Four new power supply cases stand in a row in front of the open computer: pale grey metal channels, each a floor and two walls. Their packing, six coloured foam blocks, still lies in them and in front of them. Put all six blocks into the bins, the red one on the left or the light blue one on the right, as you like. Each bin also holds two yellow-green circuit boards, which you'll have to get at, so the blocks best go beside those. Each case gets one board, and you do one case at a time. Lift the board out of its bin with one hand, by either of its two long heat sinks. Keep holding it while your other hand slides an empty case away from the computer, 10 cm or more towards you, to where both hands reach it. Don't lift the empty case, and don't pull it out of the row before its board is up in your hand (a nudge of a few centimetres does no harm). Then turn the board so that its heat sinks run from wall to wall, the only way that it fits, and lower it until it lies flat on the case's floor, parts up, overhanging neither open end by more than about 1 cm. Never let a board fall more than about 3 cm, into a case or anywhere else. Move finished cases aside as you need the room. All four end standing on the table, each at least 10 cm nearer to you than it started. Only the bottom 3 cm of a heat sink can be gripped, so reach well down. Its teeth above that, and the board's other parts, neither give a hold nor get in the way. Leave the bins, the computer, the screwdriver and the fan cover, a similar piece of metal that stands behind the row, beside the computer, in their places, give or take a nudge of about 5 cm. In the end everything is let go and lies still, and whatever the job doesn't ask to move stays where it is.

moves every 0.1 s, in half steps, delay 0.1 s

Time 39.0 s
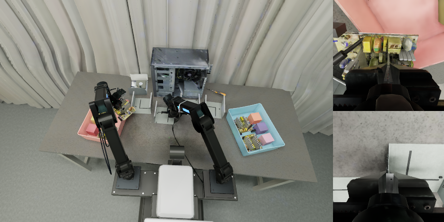C559 R511780398502598518400501507002 L424755408526594523430502572003

R489496443 L642490481507610485497
R494494461 L639494475503598484497
R494494479 L615504475499570488497
R495494489 L593514477497546490497
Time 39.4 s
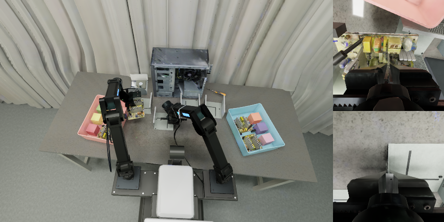C559 R511780388501598518400500506002 L452752407543590505495497600003

R495496493502502502499 L550526479493520493497
R495498493504502500499 L524530482492506495497
R494496497504502500533 L507522485492500495497
R496496502504502500533 L505514484492500497497
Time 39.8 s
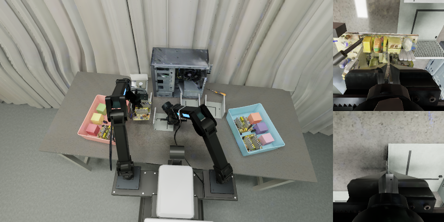C559 R510780387501598518400500506007 L458755406544590501503497600003

R495496506504502502523 L505508484492500497497
R499494512504504502500 L505506484492500497497
R497478514506504505500 L505506484492500497497
R497464512504502502500 L506506482490500497497
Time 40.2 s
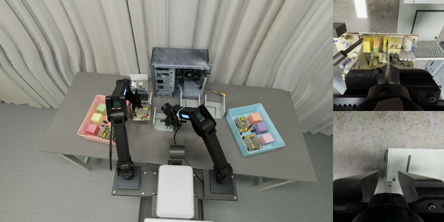C559 R510780386502598518400501505034 L458756407544590501503497600003

R501428506 L505506484492500497497
R508400503 L505504488494500497497
R542404504 L504500496
R572426503502498500500
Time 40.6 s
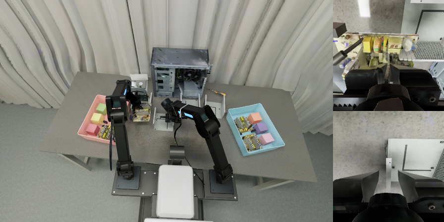C559 R511765387500598520400499505034 L458757405545589498503500600003

R616462501500496500500
R637484501502490500500
R644494507504488500500
R642494511506484503500
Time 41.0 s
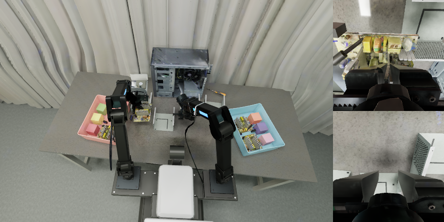C559 R534760386502598519400501504034 L458757405545589498503501600003

R640492511506482503500
R640492511508480503500
R638492511508478503500
R640492511508478503500
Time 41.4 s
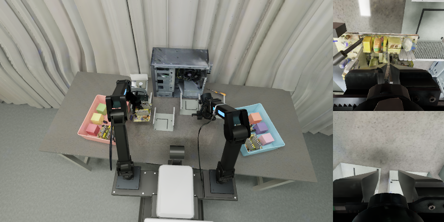C559 R563760387500598520400501496034 L458756405545589498503501600003

R642492509508478503500
R640492507508478503500
R638490511508476503500
R638492509506476503500
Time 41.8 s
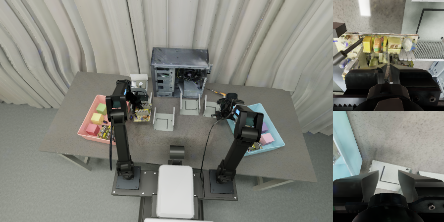C559 R591759388497597523401500487034 L458756405545589498503501600003

R638496505504478502500
R638496505504480502500
R630498506504484502500
R622500505506486505500
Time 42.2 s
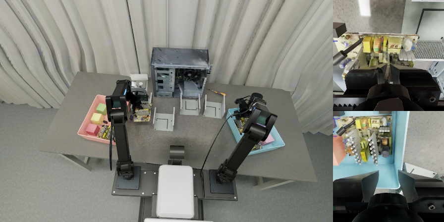C559 R620758389495597524403501477034 L458756405545589498503501600003

R586526504504488504500
R556550503504492504500
R520550506504494504500
R501534514506494505500
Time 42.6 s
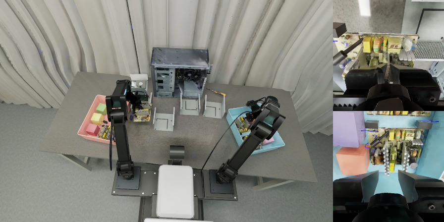C559 R637765388494597523404500473034 L458756405545589498503501600003

R499514514506498503500
R497506510506498505500
R497498508506500503500
R495498508506500503500
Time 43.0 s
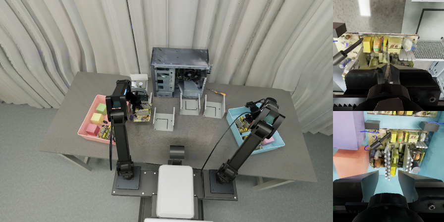C559 R637768389493597524404500472034 L458756405545589498503501600003

R495498508
R497496508
R497496508
R498498504
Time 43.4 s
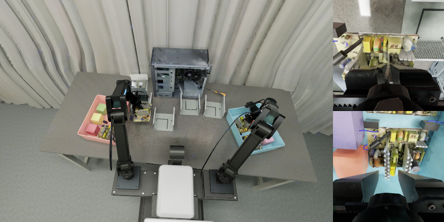C559 R637768390492597525404500471034 L458756405545589498503501600003

hold
hold
hold
hold
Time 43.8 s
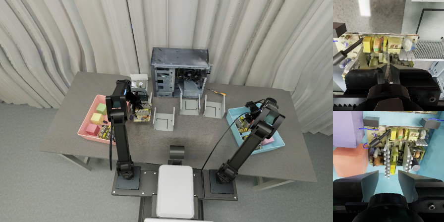C559 R637768390492596526404500472034 L458756405545589498503501600003

hold
L516500500
L532500499
L570500499
L605496498
L625494498
L629494500502496496497
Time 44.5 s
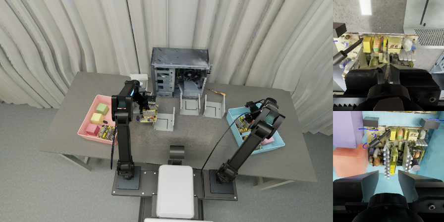C559 R637768390492596526404500472034 L476757403545589496506501600003

L608498502502496496497
L584502504504494498497
L554504507504494500497
L535506507
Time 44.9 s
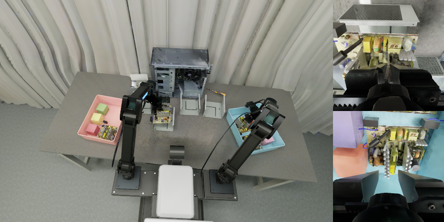C559 R637768390492596526404500472034 L495757401546589496506501600003

L513504509
L503502512
L493512511
L489522511
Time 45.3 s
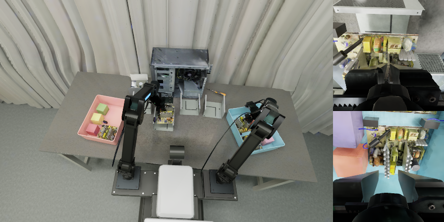C559 R637768390492596526404500472034 L497758401547588496505502600003

L483534510
L479542512
L479546512
L481546512
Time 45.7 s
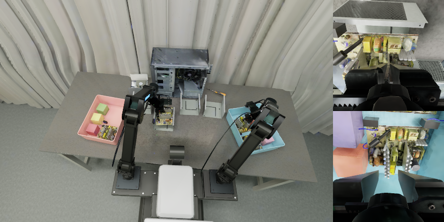C559 R637768390492596526404500472034 L494764402546589496503503600003

L491550511507500513497
L499554510506500523497
L503560510507500531497
L507560509507500533497
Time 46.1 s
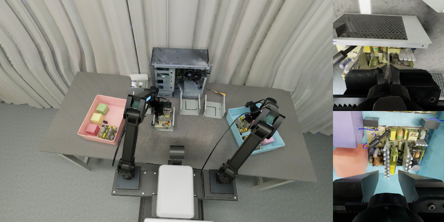C559 R637768390492596526404500472034 L493774402539592497504502600003

L501556514508498523497
L495552516507498511497
L488540517505496507497
L489528515508496505497
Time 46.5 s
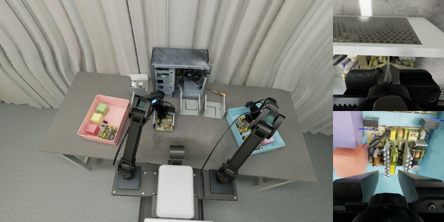C559 R637768390492596526404500472034 L495784401530595496505502600003

L493512513508498505497
L493506513506498505497
L493506511506498505497
L493506511506500505497
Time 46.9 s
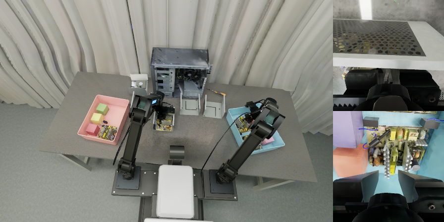C559 R637768390492596526404500472034 L495786401529596496504502600003

L493506511506500505497
L493506511506500505497
L493506511506498505497
L493504511506498503497
L493504509
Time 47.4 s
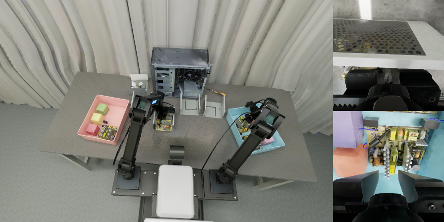C559 R637768390492596526404500472034 L495787402529596499504500600003

L494502501
L496500498
L496500498
L496500498
L496500498
L498500498500500502529
L498500500500500502529
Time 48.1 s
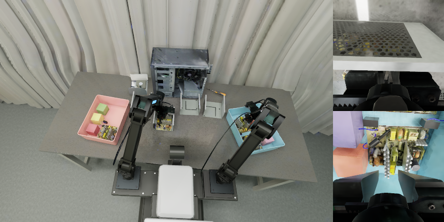C559 R637768390492596526404500472034 L494787403528596500504499600010

L498500498500500502521
L502500496
L504486496
L504470496
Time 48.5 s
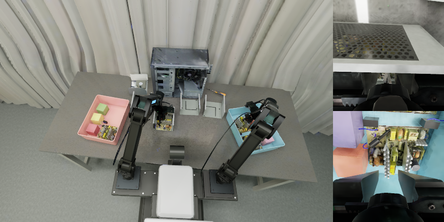C559 R637768390492596526404500472034 L494786403528596500503499600030

L502430498
L500402498
L490402495
L479420488
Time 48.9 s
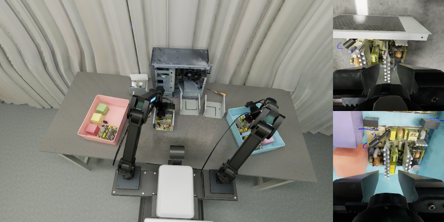C559 R637768390492596526404500472034 L494770404528596502504497600030

L471454485494476499500
L473472487496454500500
L473488491496420500500
L470490497500396500500
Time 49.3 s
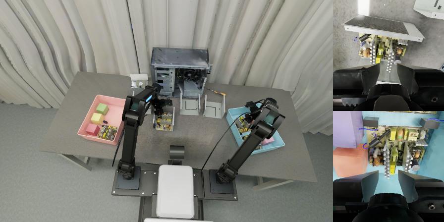C559 R637768390492596526404500472034 L489763400527596505479501598030

L468492503502378498500
L467494505502370498500
L467498505502372498500
L466500503502376500500
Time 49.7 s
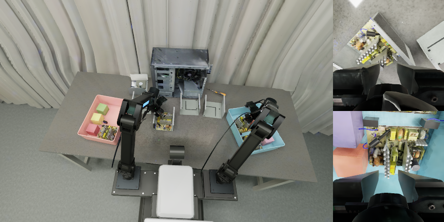C559 R637768390492596526404500472034 L481763399514597521417500556030

L470498503502400500500
L472498501502424500500
L484498502502458500500
L489498505504480500500
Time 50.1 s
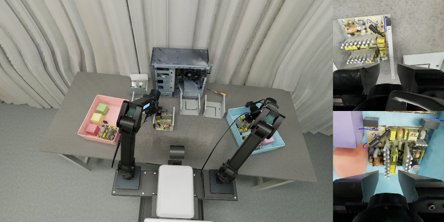C559 R637768390492596526404500472034 L478763398504597524401500513030

L496498504504494500500
L495498506
L497498508
L497498508
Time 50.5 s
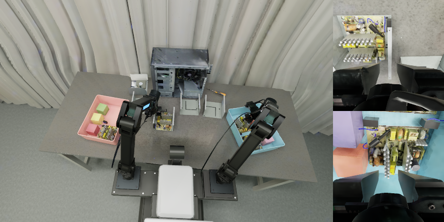C559 R637768390492596526404500472034 L477763398503597525400501508030

L497498506
L498498504
hold
hold
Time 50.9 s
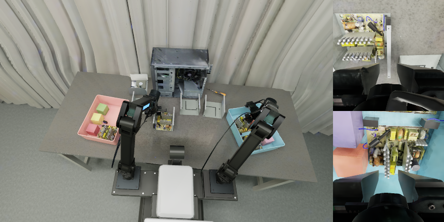C559 R637768390492596526404500472034 L477763399502597526400500508030

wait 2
L500510500
L500522502
L500550500
L498574500
L500576500
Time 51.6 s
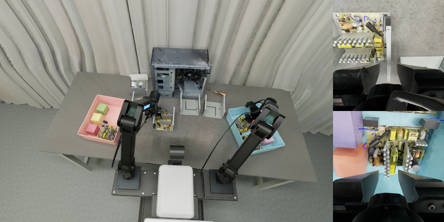C559 R637768390492596526404500472034 L476770399502597526400500508031

L500568502
L502548502
L500534500
L500518500
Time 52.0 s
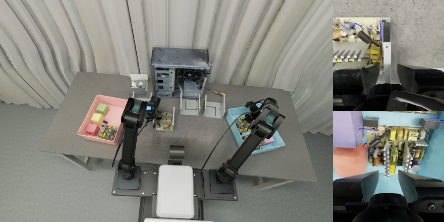C559 R637768390492596526404500472034 L476779399502596526400500508031

L500510498
L500506496498500502469
L500506496498500502469
L501506494498500502482
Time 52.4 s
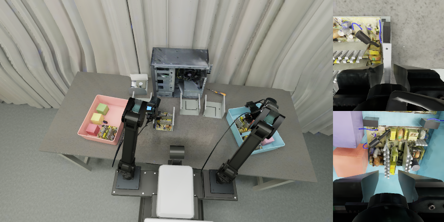C559 R637768390492596526404500472034 L476780400501596527400499507010

L505504494
L503504494
L503504494
L504504496
L504504496
L503488494
L501474492
L485472464
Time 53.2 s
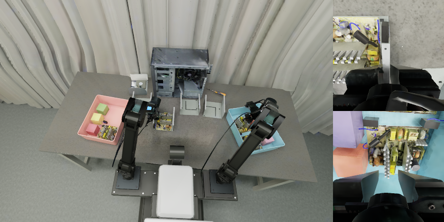C559 R637768390492596526404500472034 L476780399500596527400498507002

L471468445
L448472433506500497498
L434476434511500495498
L409476459513502495498
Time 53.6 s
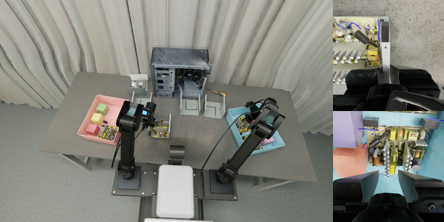C559 R637768390492596526404500472034 L467779383499598520400497506002

L395476488514502495498
L388476518518504498498
L389476530518506498498
L421486531514508495498
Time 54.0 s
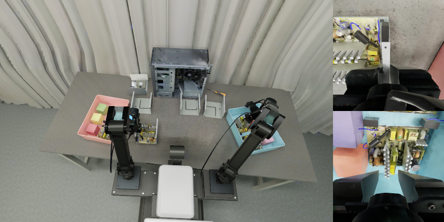C559 R637768390492596526404500472034 L444779375498598521400497504002

L443494527513508495498
L477504528513508493498
L498508526511506493498
L502502526510504497498
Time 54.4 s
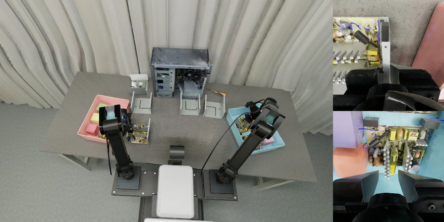C559 R637768390492596526404500472034 L434780375500597523400498506002

L504498522508504497498
L504494524510504497498
L504494524510502499498
L504494524510502499498
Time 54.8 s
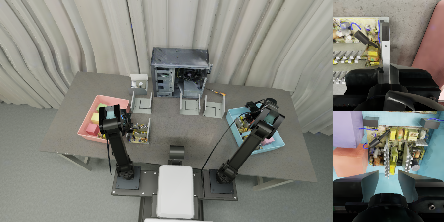C559 R637768390492596526404500472034 L434781376500597523400499506002

L502496524510502499498
L502496524510502499498
L502496524510502499498
L502496524510502499498
L502494524510502499498
L502494524510502499498
L502496524510502499498
L502496524510502499498
L502494524510502499532
L504494524510502499532
L498494518508502501522
L493494505502500504505
L494484499
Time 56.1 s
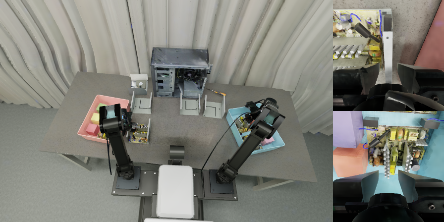C559 R637768390492596526404500472034 L435781379503596527400501507032

L494472497
L498440498
L502416496
L526416506
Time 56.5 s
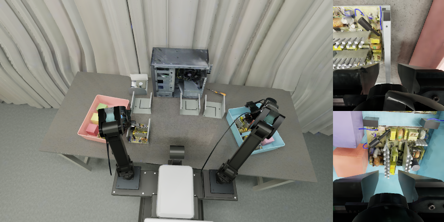C559 R637768390492596526404500472034 L435770380502596529400500507033

L549432511
L584464524494498499500
L605484538494496499500
L618500547496496500500
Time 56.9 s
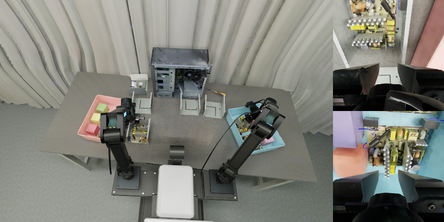C559 R637768390492596526404500472034 L450761386503596528400500509033

L618502549496494502500
L618504551496494502500
L618504551496494502500
L618504551498494502500
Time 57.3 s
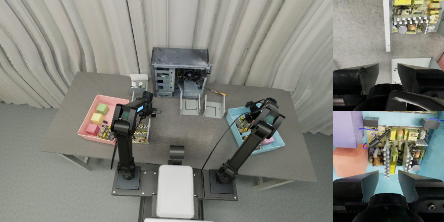C559 R637768390492596526404500472034 L472761396504596526400502510033

L618504551498494502500
L616504551496494504500
L616506549496494504500
L610506547496494504500
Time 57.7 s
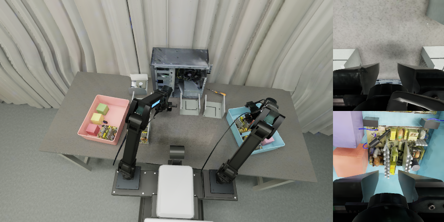C559 R637768390492596526404500472034 L500761408505597526400503508033

L606506544496496504500
L585506536495496506500
L566508528495496508500
L539510516495496508500
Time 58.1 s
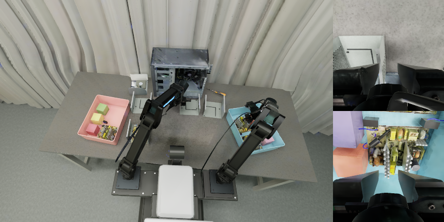C559 R637768390492596526404500472034 L521761417506597525400505508033

L517510508497496508500
L500508500497498506500
L494508499499498506500
L492506499
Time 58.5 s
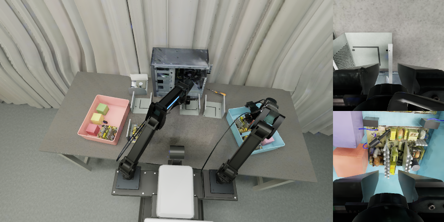C559 R637768390492596526404500472034 L524762418505597524400504507033

L492506501
L492506501
L492508499
L494506499
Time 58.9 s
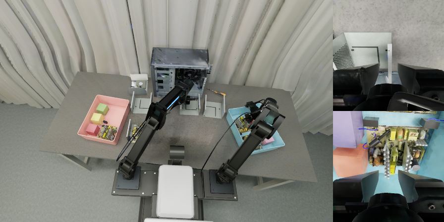C559 R637768390492596526404500472034 L523762418504597524400503506033

L496504500
hold
hold
hold
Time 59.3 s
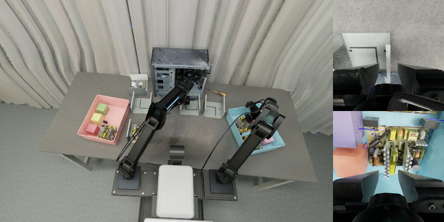C559 R637768390492596526404500472034 L523763418503597524400502506033

R502510502 L500510500496500502500
R502522502 L500522498494500503500
R502548502 L498550496491500505500
R500572500 L498570496492500503500
R500574500 L500572498
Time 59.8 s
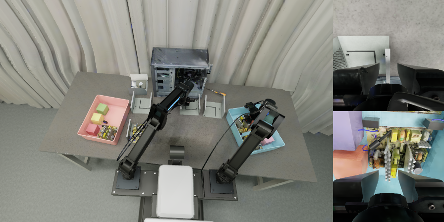C559 R637775390492596526404500472034 L522771418500598519400499506033

R502564500 L502566502
R504544502 L506544505
R502534502 L506530505
R500520500 L506512505
